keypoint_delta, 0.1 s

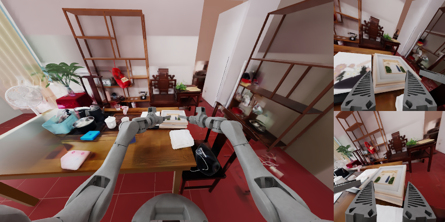R 164 500 672, -39 45 80, 91 32 26, 118. L -28 501 671, 37 45 81, 92 -32 -25, 119. Base. Camera 632, 0 54 84, 100 0 0

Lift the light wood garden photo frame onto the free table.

R499503511499500500499501501 L502503511 B500500500
